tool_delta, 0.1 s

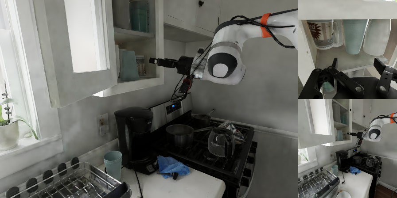R 21 -12 714, -90 -18 39, -40 0 -92, 88. Camera 584, -1 22 98, 100 2 0

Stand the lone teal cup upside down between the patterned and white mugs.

R503505504497500500501
